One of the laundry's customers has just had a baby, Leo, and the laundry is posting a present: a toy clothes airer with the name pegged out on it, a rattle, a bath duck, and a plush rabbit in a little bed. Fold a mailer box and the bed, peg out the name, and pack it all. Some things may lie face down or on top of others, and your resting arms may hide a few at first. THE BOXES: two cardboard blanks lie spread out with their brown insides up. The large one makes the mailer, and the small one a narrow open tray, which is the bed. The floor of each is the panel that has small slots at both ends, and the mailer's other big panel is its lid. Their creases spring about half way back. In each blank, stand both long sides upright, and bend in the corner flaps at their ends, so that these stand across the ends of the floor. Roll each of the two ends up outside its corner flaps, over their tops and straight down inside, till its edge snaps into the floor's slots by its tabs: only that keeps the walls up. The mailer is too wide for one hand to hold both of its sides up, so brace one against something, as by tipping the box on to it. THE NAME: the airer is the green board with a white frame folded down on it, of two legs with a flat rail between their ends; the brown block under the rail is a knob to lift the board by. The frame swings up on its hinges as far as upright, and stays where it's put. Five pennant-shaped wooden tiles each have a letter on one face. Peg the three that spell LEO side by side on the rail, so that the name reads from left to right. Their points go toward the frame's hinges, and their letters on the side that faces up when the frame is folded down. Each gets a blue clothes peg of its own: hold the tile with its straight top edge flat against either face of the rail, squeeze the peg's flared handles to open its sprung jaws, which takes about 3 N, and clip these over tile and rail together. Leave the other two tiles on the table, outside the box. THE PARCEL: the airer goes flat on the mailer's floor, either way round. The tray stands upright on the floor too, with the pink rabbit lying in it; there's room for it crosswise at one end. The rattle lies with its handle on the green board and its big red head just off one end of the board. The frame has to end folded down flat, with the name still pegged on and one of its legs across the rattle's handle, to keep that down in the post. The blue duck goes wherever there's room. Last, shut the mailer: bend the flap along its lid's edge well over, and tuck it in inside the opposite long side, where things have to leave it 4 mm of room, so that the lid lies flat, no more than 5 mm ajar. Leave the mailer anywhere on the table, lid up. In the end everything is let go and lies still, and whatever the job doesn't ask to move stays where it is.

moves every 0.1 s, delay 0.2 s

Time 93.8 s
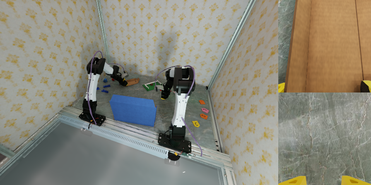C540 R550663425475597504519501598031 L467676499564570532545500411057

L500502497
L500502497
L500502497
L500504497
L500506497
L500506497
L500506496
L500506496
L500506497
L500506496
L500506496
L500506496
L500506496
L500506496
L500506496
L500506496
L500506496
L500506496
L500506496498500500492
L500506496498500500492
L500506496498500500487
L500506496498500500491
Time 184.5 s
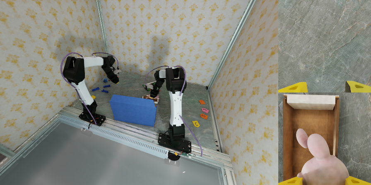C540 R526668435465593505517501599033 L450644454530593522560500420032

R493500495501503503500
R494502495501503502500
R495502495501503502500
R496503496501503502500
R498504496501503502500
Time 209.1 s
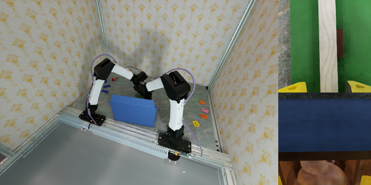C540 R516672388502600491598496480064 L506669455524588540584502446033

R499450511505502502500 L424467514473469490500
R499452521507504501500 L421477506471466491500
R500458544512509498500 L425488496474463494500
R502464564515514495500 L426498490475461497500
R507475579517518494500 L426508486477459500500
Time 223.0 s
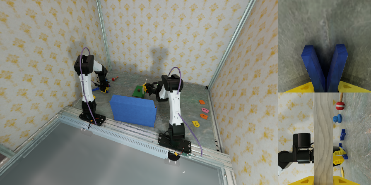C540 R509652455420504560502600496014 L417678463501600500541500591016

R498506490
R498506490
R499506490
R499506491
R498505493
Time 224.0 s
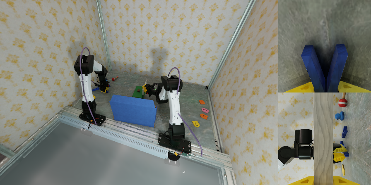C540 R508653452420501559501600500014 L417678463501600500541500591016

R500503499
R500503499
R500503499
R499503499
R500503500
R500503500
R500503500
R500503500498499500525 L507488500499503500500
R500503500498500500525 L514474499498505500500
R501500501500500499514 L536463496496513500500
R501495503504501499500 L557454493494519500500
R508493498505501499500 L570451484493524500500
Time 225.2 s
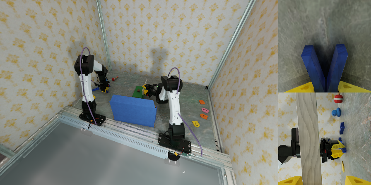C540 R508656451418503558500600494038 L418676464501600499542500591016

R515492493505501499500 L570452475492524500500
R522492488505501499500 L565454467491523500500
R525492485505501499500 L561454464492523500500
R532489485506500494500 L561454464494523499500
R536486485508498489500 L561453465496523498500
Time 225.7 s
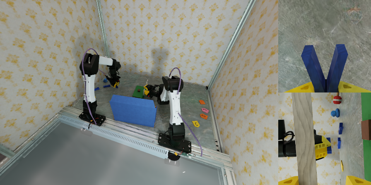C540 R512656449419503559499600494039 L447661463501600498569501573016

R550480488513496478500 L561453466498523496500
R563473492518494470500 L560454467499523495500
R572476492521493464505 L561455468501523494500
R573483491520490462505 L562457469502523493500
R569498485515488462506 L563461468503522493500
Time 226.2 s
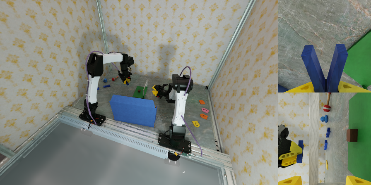C540 R534654446422514561518598501040 L475646454507600500587494549016

R567509477509486462500 L564464467503522493500
R569513465506483460505 L564472465503522493500
R573512458504481457500 L565479464503522494500
R574516450501477453500 L560496460503522497500
R574524442496475451500 L557509458502522499500
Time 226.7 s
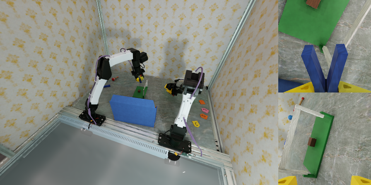C540 R562653445428536560555581517048 L505634446519598504595480523016

R570528436490473450506 L545528456501522505500
R565526434487472451506 L537539459501521508500
R560520439484472453505 L522551462501521512500
R558516446482474456500 L511555465502520514500
R563512452479475457500 L502551472503519514500
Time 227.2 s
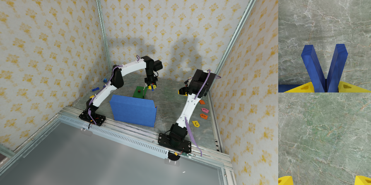C540 R590658433447569550585545529054 L529645432520598501598480500016

R567510454477476459500 L500550477504518513500
R569507454474477462500 L499543485504514509500
R568505452471477465500 L498536492504511506500
R560501455469478471500 L499521497504508503500
R553497457469478475500 L503508502504506499500
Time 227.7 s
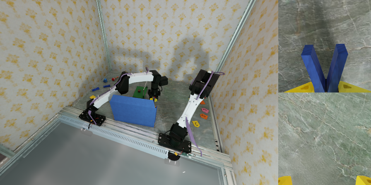C540 R613663418481595524588506547056 L531669420502600496598497480016

R541494462472481481500 L504503502504505499500
R533493464475484486500 L501503500504504500500
R521492472481489491500 L500499500503504500500
R513492479486493495500 L498499499503504501500
R506492484490495497500 L498495499503504501500
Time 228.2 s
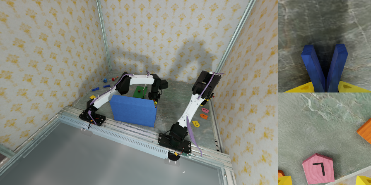C540 R633665408510599495575496566056 L531677420500600496597499477016

R504492487492496498500 L499495499503504501500
R503492488493497499500 L499495499503504501500
R503492489493497499500 L499495499503504500500
R502494491495498500500 L499495498502503500500
R501497493496499500500 L499495498
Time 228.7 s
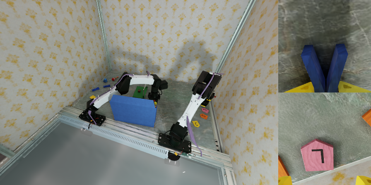C540 R635664405513599489572498569056 L531678420500600497597500476016

R500500495 L499495498
R500500498 L499495498
L499495498
L499496498
L499496498
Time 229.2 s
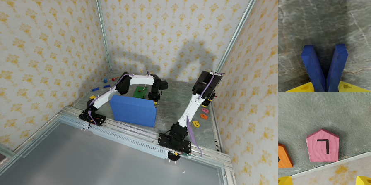C540 R635663403513598484571502570056 L531678420500600499597500474016

L499496498
L499496499
L499496499
L499496500
L500496500
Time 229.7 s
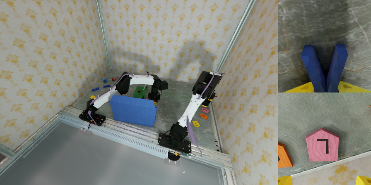C540 R635663403513598484571501570056 L531678420499600499596500473016

L500496500
L500496500
R501511498499499498500 L500496500
R502521496498498497500 L500496500
R502522496497498496500 L501496500
R503524496497498496500 L501497500
R506522499498497494500 L502497501
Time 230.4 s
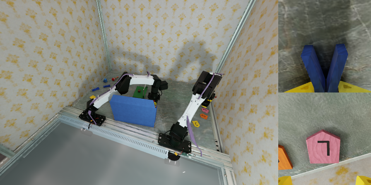C540 R635665402514598483571502570056 L530678419499600499596501473016

R505523498497497495500 L502497501
R504522498497497496500 L502497501
R504517499498498496500 L502497501
R502512499499498497500 L502498501
R501510500499498497500 L502498501
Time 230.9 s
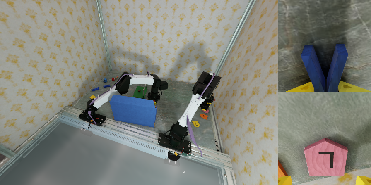C540 R636672401517596480571502571056 L530678419499600499596501473016

R501511500 L502498500
R500514499 L502498500
R499514499 L502499501
R499515499 L502499501
R499516499
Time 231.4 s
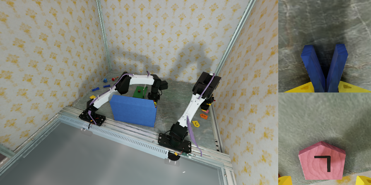C540 R637673401519596480571501571056 L530677419499600499596501473016

R499514499
R499512499
R499509499
R499508499
R499508499
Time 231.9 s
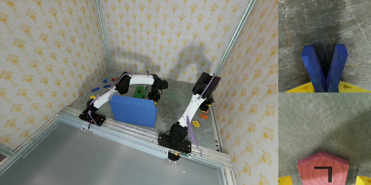C540 R637676401519596480570501571056 L531677419500600499596500473016

R499508499
R499506499
R499504501
R499503501
R499503501
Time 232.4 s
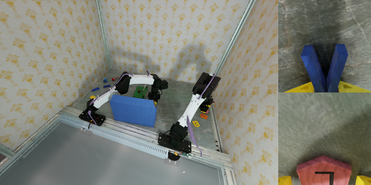C540 R637677400520596479570501572056 L531677419500600499596500473016

R499503501
R498503500
R498503500
R498503500
R498503500
R498503500
R498503500
R498503500501500502495
R498503500501500502495
R498503500501500502494
R497503500501500502494
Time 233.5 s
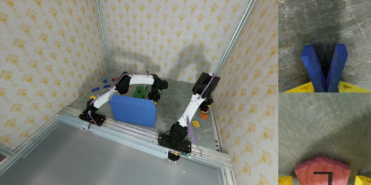C540 R637677400522595479569501572055 L531677419500600499596500473016

R496503500501500502494
R496503499500500502494
R496503499500501502494
R496502499500501502494
R496502499500501502494
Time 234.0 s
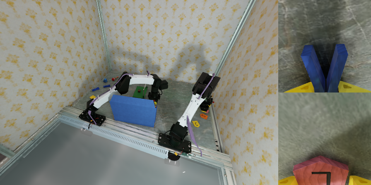C540 R638677401523595479569500573043 L531677419500600499596500473016

R496502499500501502494
R496502499500501502495
R496502499500501502495
R496502499500501502507
R496502499
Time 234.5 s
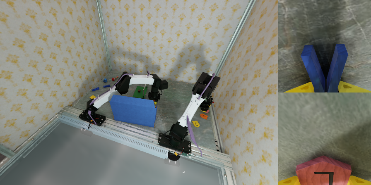C540 R638677401523595479569500573039 L531677419500600499596500473016

R496502499
R496502499
R497502499
R497502499
R496502499
R496502500
R496502500
R496502499
R497502499
R497502499
R496502499
R493490502500500502500 L500500499500500501521
R489478504500499502500 L499500500500500501521
R470471510500495501500 L499486500500500500512
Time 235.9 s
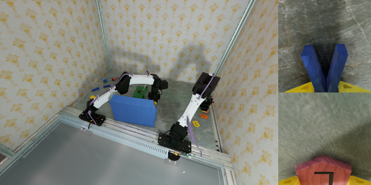C540 R638677401523595479569500573039 L531677419500600499596500473020

R451464517500491500500 L498474500
R439468519500489500500 L495459498498498500500
R441471519501491499500 L491453497496495500500
R463482511503497498500 L473452493489489501500
R481493505504501497500 L459449491483483502500
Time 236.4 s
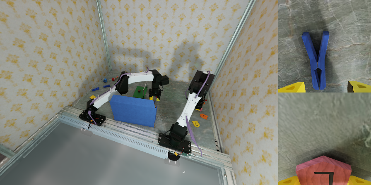C540 R623676406522595479559504581039 L533664420506600500596494474036

R496494503505503497500 L440447494479478504500
R502493504505504496500 L439431500481475498500
R502495504504503497500 L430438505484474499507
R502498504504503498500 L425454507486476501507
R503498503503503498500 L421481510489478507506
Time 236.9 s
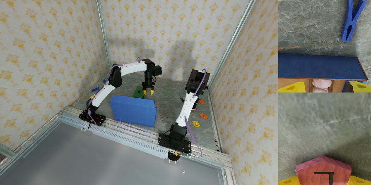C540 R615677407523595480555504583039 L517645419506598483600493496037

R502498503503503498500 L421499514492481510500
R502498504503503498500 L422510516496483511500
R502498504503503498500 L423513518499485510500
R502498504503503498500 L423514520504487509506
R502498503503503498500 L424516523509489508506
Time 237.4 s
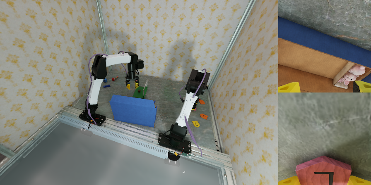C540 R615677407524595481555503583039 L484640425502596471597506525045

R502498503503503498500 L422518524513489508506
R502498503502503499500 L422520524515489508500
R502498504502503499500 L421521527519488507500
R502498503502503499500 L421523529521486507500
R502498504502503499500 L421523531523485507500
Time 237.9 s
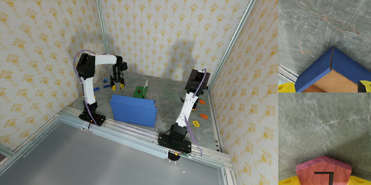C540 R615677407524595481555503583039 L452646430497597475587514547053

R502498504502503498500 L422523534524484508500
R502498504502503498500 L421523534523484508500
R503498503502503499500 L420523533522485509500
R503498503502503499500 L423521529520487509500
R502498503502503499500 L428519525518489510500
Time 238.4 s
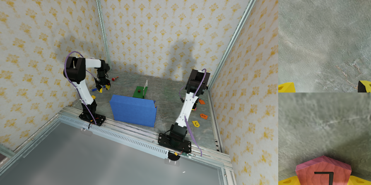C540 R615677407524595481555503583039 L424655437495600492571509570053

R502498504 L440514520515493510500
R502498503 L449510515512495509500
R502498503 L467505512509499508500
R501498503 L481502509507501507500
R501498503 L490501506504503506500
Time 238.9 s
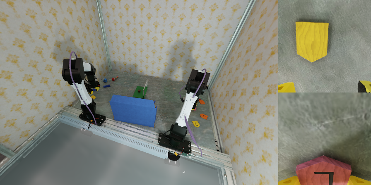C540 R615677407524595481558501582039 L397662443489599506554501584053

R501497503 L492501503503502505500
R502498503 L492501502503502505500
R502498502 L493501501502501505500
R501497501 L494500501502501504500
R500497501 L495499502502500503500
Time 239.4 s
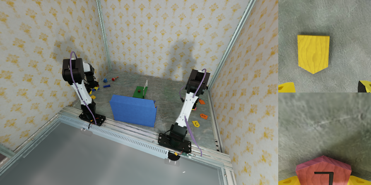C540 R615677408524595482558501582039 L395663445487599509555500583053

R500498501 L497499501
R500498500
R500498500
hold
hold
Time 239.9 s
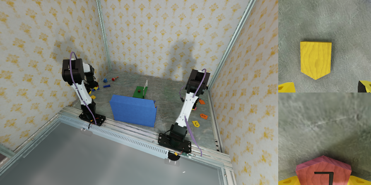C540 R615677408524595482558501582039 L394663445484598511556500583053

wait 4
R500498500500500500518 L501499503498506500500
R500498500500499500518 L502499506497512500500
R500483499500500500510 L503498510495519500500
R500469499 L504497515494525500500
R502461493 L504497520492531500500
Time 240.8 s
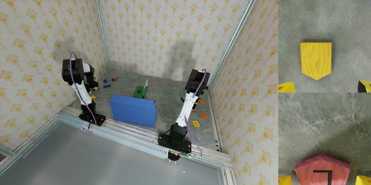C540 R615676408524595482558500582056 L393663445484598511560501580053

R504458485500501502500 L506498520490535500500
R510465465500502504500 L507499520489540499500
R519473450501503506500 L507500520488543498500
R521483444502502506500 L508500521487546497500
R515493443502500507500 L509501521486547496500
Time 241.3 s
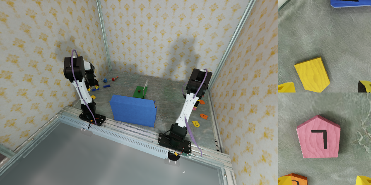C540 R619667406523596484560499580056 L392662452484598509584509553053

R508500457502498507500 L510502520486548495500
R506502470503497505500 L511502519486548495500
R503501486504496502500 L511503518485548494495
R499499494503496500500 L511503518485548494495
R498496499503496499500 L512504516485547494494
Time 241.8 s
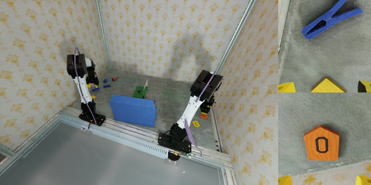C540 R627665387515597483565503576056 L391661461486599504599514501052

R498495500503497499500 L513504513486546494500
R497495499502498499500 L513504512486543494500
R497495499502498499500 L513505511487541494500
R498496499 L511506510488537495500
R499498500 L511507508489534495500
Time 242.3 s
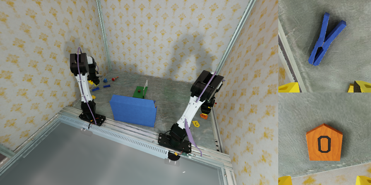C540 R627665386515598485563503578056 L391661469487599499586511450046

L510506507490531496500
L510506507490528496500
L510506506491525497500
L509507505492522498500
L509507501492516498500
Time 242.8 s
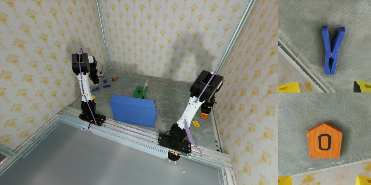C540 R627664386516598487562501579056 L390661474487599498562506422046

L508507499493510498500
L508507499493506498500
L508507498494504498500
L508507498494503498500
L508507497494503498500
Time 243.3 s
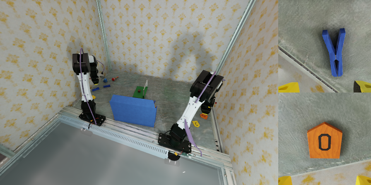C540 R627664386516598487562501579056 L391661476487599498551505414046

L507506497495502498500
L505503497497501498500
L503500498
L502499500
L502500501
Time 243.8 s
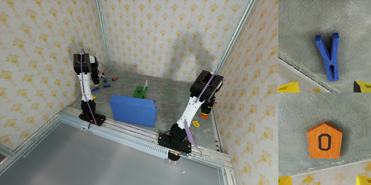C540 R627664386516598487562501579056 L392663475488599493549500413046

hold
hold
hold
R500511500500500500510 L503512501500497500511
R500520500500500500510 L505522502500494500511
R500520500500500500505 L505523502500493500506
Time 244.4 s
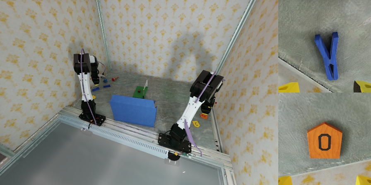C540 R627664386516598487562501579056 L392663475488599493549500413046

R502520502 L505526502501492500500
R504520504 L505525501501492500500
R503523503 L505525501502492500500
R502523502 L505523502502492500500
R501519501 L503519501502493500500
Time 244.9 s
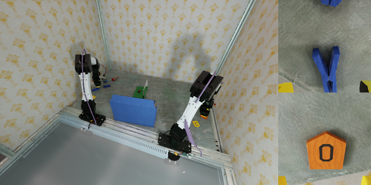C540 R627669386517598487562500579066 L394669475488599491553498415056

R501514501 L502514502502495500500
R501511501 L501511500501496499500
R501513501 L502513499501497499500
R500516500 L501515499501497500500
R499516499 L501515498
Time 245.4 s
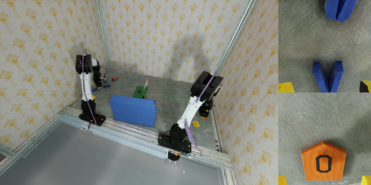C540 R627672386517598488562499579066 L394673476488599491557499418056

R499517499 L501516498
R500517500 L501516498
R500515500 L501515499
R499513500 L501512499
R499511499 L501510499
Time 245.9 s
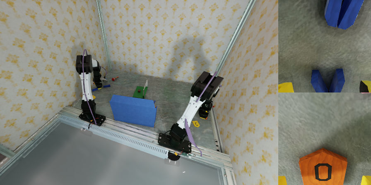C540 R627675386517598488562499579066 L395675476488599491557499418056

R499510499 L501509498
R499510499 L501508498
R499509499 L501508498
R499508499 L501507498
R500505500 L500504500
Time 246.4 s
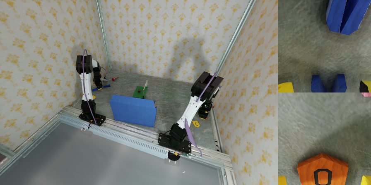C540 R627676386517598488562499579066 L395677476488599491558500418056

R500504500 L500502500
R500503500
R500503500
R500503500
R500503500
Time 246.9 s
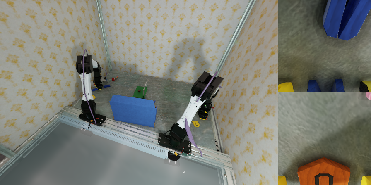C540 R627677386516598487562500579066 L395678476488599491559500419056

R500503500
R500503500
R500503500
R500503500
R500503500
R500503500499500501495 L500501500500500500495
R500503500499500501495 L500501500500500500495
R499503499499500501492 L500501500500500499492
R499503499499500501492 L499501500500500500492
R499503499499500501492 L500501500500500500492
R499503499499500501492 L499501500500500500492
R498503499499500501492 L499501500500500500492
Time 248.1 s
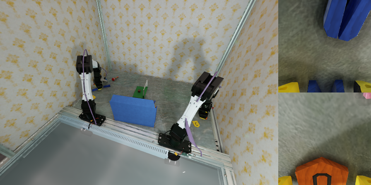C540 R627677386517598487562500579055 L395678476488599491559500419045

R498503499499500501492 L499501500500500500492
R498503499499500501492 L499501500500500500492
R498503498500500501492 L499501500500500500492
R497503498500500501492 L499501500499500500492
R497503499500500501492 L499501500499500500492
